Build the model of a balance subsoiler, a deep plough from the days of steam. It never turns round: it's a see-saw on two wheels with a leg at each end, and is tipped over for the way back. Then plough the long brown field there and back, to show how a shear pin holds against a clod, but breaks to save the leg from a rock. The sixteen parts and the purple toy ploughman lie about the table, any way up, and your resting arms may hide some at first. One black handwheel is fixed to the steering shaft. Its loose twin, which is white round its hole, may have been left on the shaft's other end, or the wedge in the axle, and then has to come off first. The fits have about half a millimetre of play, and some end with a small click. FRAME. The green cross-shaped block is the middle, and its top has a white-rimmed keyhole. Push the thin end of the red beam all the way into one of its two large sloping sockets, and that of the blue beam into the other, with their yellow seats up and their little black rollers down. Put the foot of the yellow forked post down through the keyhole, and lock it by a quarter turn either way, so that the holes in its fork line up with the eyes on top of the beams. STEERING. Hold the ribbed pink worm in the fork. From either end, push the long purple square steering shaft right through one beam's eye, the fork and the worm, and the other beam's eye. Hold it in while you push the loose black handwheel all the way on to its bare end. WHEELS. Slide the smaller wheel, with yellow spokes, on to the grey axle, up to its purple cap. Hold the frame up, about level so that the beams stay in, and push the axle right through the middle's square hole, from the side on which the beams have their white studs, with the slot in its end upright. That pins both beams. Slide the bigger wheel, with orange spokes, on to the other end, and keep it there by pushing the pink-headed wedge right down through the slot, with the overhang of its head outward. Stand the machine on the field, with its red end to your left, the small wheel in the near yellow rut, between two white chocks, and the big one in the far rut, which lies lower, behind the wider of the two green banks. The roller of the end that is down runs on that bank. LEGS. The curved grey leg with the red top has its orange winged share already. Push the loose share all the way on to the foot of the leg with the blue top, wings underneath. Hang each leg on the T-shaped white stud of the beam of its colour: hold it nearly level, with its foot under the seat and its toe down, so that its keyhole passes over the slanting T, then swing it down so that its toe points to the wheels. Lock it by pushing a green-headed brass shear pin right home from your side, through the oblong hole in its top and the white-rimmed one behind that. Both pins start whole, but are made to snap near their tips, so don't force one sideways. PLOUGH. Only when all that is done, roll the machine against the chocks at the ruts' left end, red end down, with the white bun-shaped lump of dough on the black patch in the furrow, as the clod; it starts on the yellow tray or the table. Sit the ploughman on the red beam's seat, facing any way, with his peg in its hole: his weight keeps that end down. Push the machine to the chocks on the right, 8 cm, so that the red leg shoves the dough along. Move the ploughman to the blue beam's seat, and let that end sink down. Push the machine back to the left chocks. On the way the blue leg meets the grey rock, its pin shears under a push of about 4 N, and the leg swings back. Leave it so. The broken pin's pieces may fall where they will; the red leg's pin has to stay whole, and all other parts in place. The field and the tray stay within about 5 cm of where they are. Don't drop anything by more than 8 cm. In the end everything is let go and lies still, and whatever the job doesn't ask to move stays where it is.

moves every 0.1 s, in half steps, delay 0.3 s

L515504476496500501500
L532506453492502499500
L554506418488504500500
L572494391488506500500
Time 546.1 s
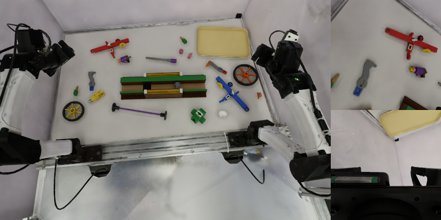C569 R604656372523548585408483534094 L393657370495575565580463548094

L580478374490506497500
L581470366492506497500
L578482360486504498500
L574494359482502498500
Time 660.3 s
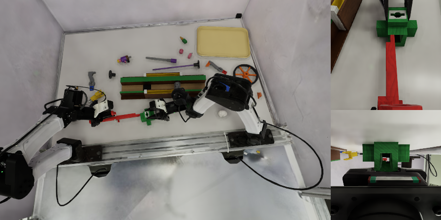C569 R473710324405524479522501402034 L439701321574565518521503402010

R502506502 L503520479492502501491
R502506502 L503520479492504501491
R502506502 L503520479492504501491
R502506502 L503520479492504501491
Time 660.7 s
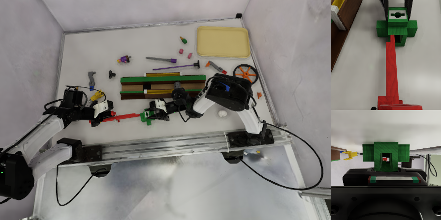C569 R473710324405524479522501402034 L439701321574565518521503402010

R502506502 L503520479492504501491
R502506502 L503522479494504501491
R502506502 L503522479494504501491
R502506502 L503522479494504501491
R502506502 L503522479492504501491
R502506502 L503522479492504501491
R502506502 L503522479492504501491
R502506502 L503520479492504501491
R502506502 L503520479492504501491
R502506502 L503520479492504501491
R502506502 L507526479490502503491
R502506502 L511530478487502506491
R502506502 L511532478485502506491
R502506502 L515528480489502506491
R500500500500500500490 L500500500500500500491
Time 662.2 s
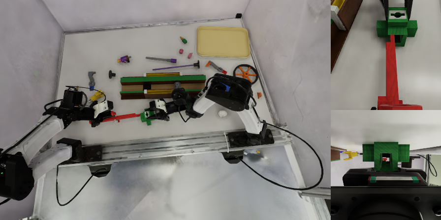C569 R473710324405524479522501402034 L439701321574565518522503402010

hold
hold
hold
hold
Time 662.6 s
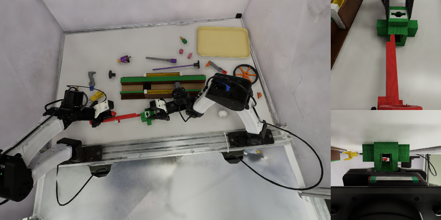C569 R473710324405524478522501403034 L439701321573566519523502403010

hold
hold
hold
hold
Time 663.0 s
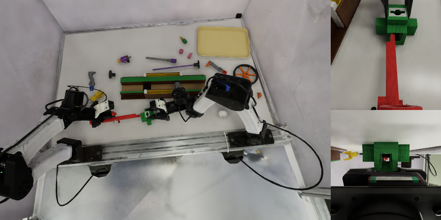C569 R473710324405524478522501403034 L439702320573566518523501403010

L501502492496502499491
L502506488496504499491
L504508485496506499491
L502508488496504501491
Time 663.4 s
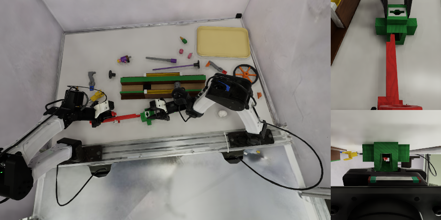C569 R473710324405524478522501403034 L439702320573566518522502402010

L500508488
L501508490
L501508490
L501508490
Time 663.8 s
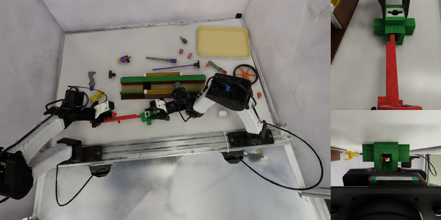C569 R473710324405524478522501403034 L439702320573566517521502402010

L501508490
L501506492
L499504494
hold
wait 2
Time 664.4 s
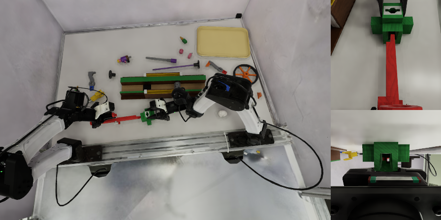C569 R473710324405524478522501403034 L439703319573566516520501402010

hold
hold
hold
hold
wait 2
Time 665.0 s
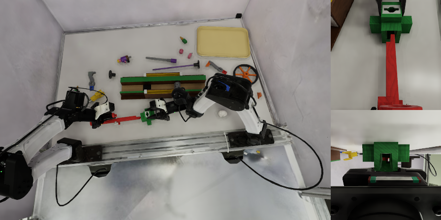C569 R473710324405524478522501403034 L439703319573566515520500402010

L503500508
L504500514502496502491
L506500517502494502491
L511496519506494501491
L513494520508494501491
L509496519510494503491
L510496517510494503491
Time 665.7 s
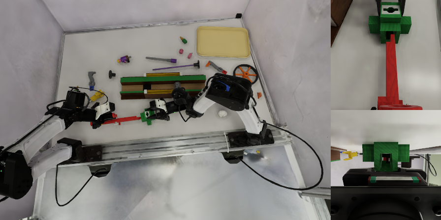C569 R473710324405524478522501403034 L440703319574566515520499402010

L512496513508494503491
L512496511508496501491
L514498512506496501491
L514502512504496501491
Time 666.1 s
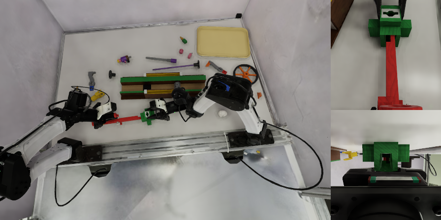C569 R473710324405524478522501403034 L441703319573566515521499402010

L514502512
L511502507502500500491
L508504499500504498491
L506502497
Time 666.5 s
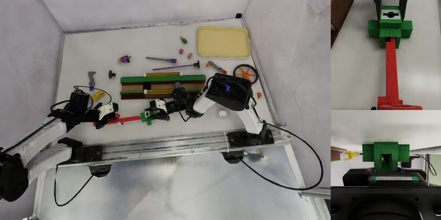C569 R473710324405524478522501403034 L443703319572567517522500402010

L505502495
L505502495
L508500501
L511500507502500500491
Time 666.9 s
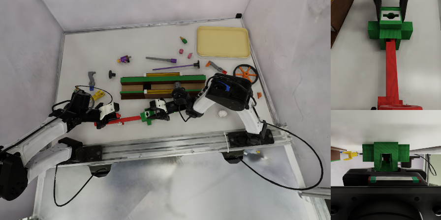C569 R473710324405524478522501403034 L444704319572567516522500402010

L514498512
L512496515504498499491
L512492517
L513488520506498499491
L515484524508498499491
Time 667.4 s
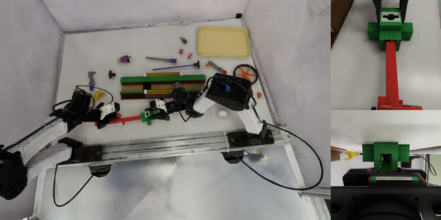C569 R473710324405524478522501403034 L444704319573567516522500402010

L516482526510498499491
L520482526510498499491
L522484527510498499491
L524484529510498497491
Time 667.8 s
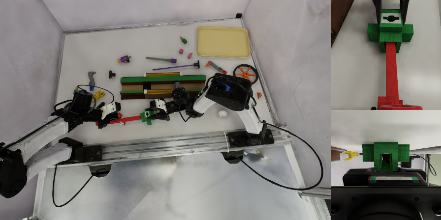C569 R473710324405524478522501403034 L445704319573567516522499402010

L528484531510498497491
R500500500 L500500500500500500491
L500500500500500500491
hold
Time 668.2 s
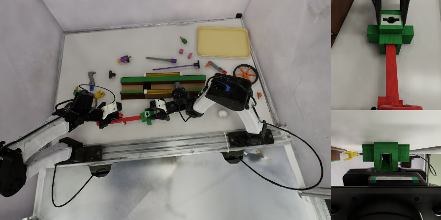C569 R473710324405524478522501403034 L446704319573567516522499402010

hold
L496502497500502500491
L491502493
L489500493500504500491
L493500491
L495500491
L497502490
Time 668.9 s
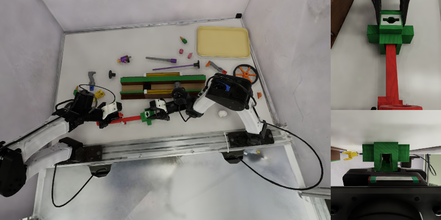C569 R473710324405524478522501403034 L446704319573567516522500402010

L497502490
L497502490
L497502492
L499502492
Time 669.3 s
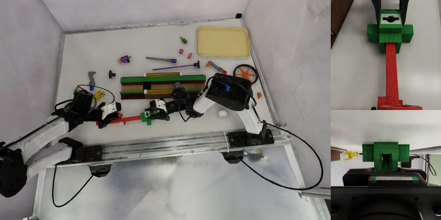C569 R473710324405524478522501403034 L445704319573567516521500402010

L499502492
L501502494
L501502494
L501500496
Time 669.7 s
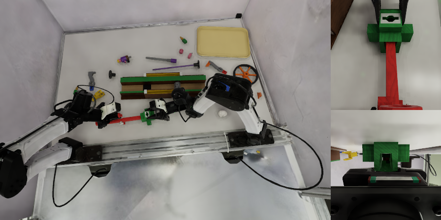C569 R473710324405524479522501403034 L445704319573567516521501402010

L501500496
L501500496
L501500496
hold
L502506498496500503491
L506512499497498504491
L509508505
L513504510498498502491
L516498514502498502491
L520496517
L525496519
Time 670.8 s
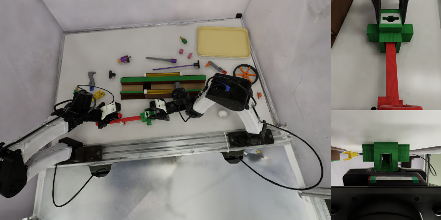C569 R473710324405524479522501403034 L445704319573567516521500402010

L522496517
L524498517
L525498519
L529498518
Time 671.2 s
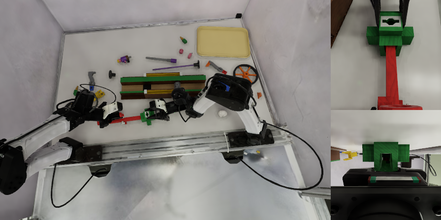C569 R473710324405524479522501403034 L447704320573567515520500402010

L529498520
R498492498501498504490 L524496517504496499491
R496486497503498506490 L520494515504498497491
R491478495503496508490 L518492516506498497491
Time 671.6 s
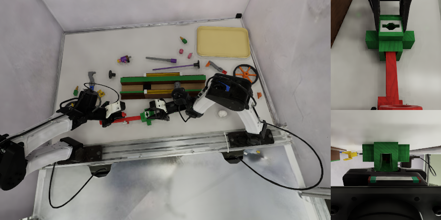C569 R473710324405524479522501403034 L450705321573567514520499402010

R500500500500500500490 L500500500500500500491
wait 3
R500500500500500500523 L502500502500500500523
R500500500500500500523 L502500502500500500523
R500500500500500500522 L502500502502500500521
R496484497503496508500 L502496516508496501500
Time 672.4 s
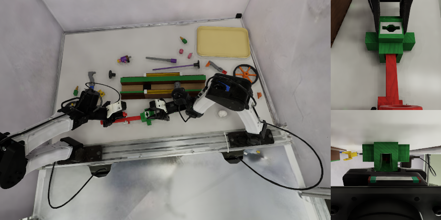C569 R473710324405524479522501403034 L450705320573567514520498402011

R495480495503494510500 L501496520510496501500
R495482495503496510500 L501496520510496501500
R496482497503496510500 L501496520510496501500
R496482497503496508500 L500498518508496501500
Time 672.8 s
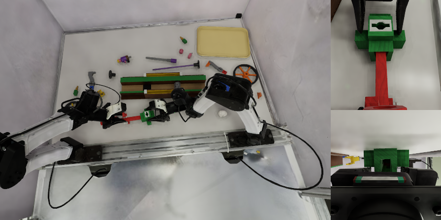C569 R474713325406528480520499402055 L450705318573568509518494402032

R497484496503496508500 L498500514506496503500
R510472497505494509500 L497502508
R524460497508490511500 L499500504
R556456513507502505500
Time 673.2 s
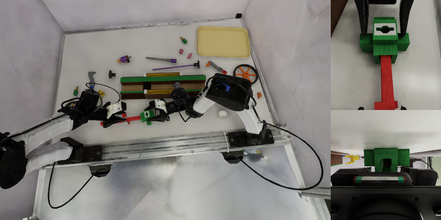C569 R473712325406527480520499402055 L451705320573567512518497402032

R581444532508512501500
R610432554505534491500
R630432563501550480500
R648452563499562466500
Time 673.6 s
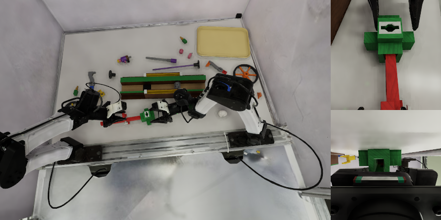C569 R478711323406527478523499403055 L450705321572568514520499402032

R658474566496568456500
R667502569491572449494
R676528567486574441494
R683534568483574436495
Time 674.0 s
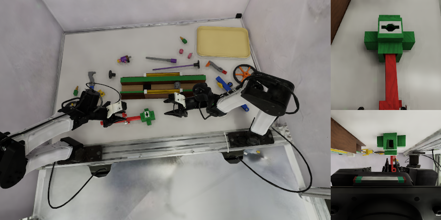C569 R497698330405531498503502400055 L450705320572568514520499402032

R686532566483572434500
R694538559479570432500
R697540552477566430500
R700546546472562429500
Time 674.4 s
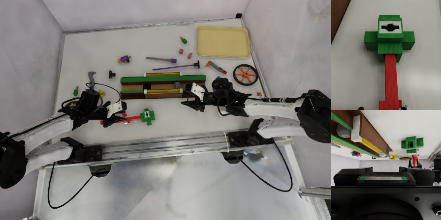C569 R520691340415546527472504404050 L450705320572568514520499402032

R702550535468558426500
R699546528466554430500
R690536521467548434500
R662546507466538444500
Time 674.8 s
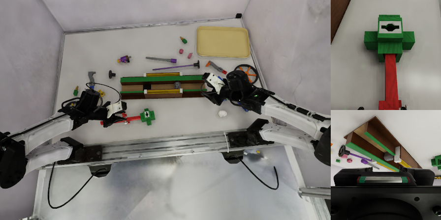C569 R547693350443567547442507419050 L450705320572568514520499402032

R632560494466530454500
R583560489473516467500
R546552494483506480500
R524532495492500487500
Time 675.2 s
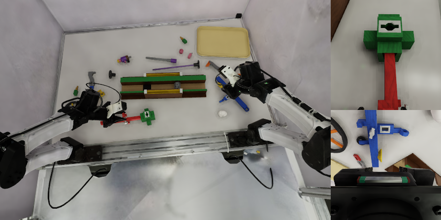C569 R573699356476585546425514436050 L450705320572568513520499402032

R518520496497500490500
R515510494499500492500
R516506496499502492500
R517508494499502492500
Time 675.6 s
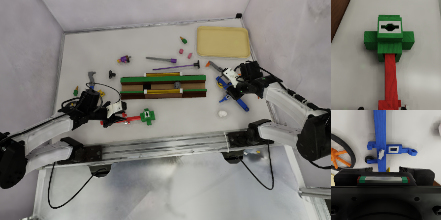C569 R579705355485591539423514437050 L450705320572568514520499402032

R517508492497502492500
R517506492497502492500
R511504492
R507502493
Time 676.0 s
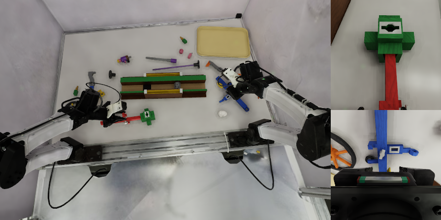C569 R579706356485591540424515437050 L450705320572568514520499402032

R505502493
R503502494
R499500496
hold
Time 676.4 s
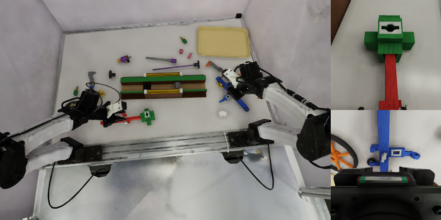C569 R581706355488591540424517438050 L450705320572568514520499402032

hold
hold
hold
hold
